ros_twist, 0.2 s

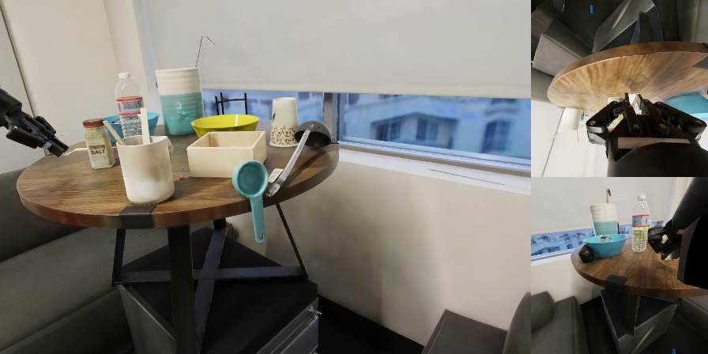R 384 217 39, 49 -47 -73, 71 71 1, 23. Camera 62 -610 226, 76 55 -36, 57 -82 -5

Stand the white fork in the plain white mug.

twist: {linear: {x: 0.001, y: -0.001, z: 0.234}, angular: {x: 0.25, y: 0.28, z: 0.14}}
gripper: {position: 0.000}
